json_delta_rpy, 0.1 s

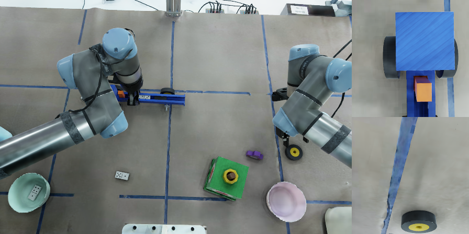R 394 -440 44, -69 -17 -71, 24 -97 0, 70. L 550 120 44, -1 0 -100, 100 -2 -1, 33. Camera 195 -22 807, 35 0 -94, 2 -100 1

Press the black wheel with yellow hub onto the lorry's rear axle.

{"right": {"position": {"x": -2.4, "y": -0.4, "z": -2.2}, "grip": 0.79}, "left": {"grip": 0.00}}
